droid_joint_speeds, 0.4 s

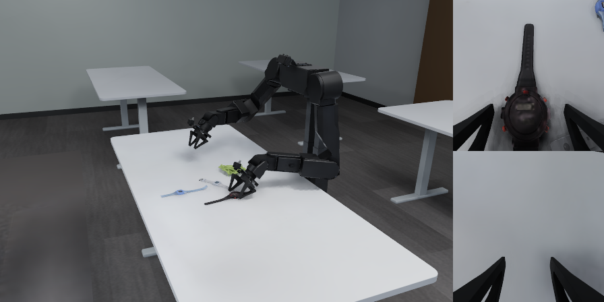R joints -18 41 33 -103 -43 -19 54, 462 -261 103, 64 16 -75, 24 -97 0, 51. L joints -4 -4 -17 101 0 28 -49, 401 174 19, 73 13 -67, 18 -98 1, 81. Camera 1017 1669 801, -34 -88 -34, -93 36 0

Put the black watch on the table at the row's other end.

[0.00, 0.00, 0.00, 0.00, 0.00, 0.00, 0.00, 0.47, 0.00, 0.00, 0.00, 0.00, -0.01, 0.00, 0.00, 0.19]
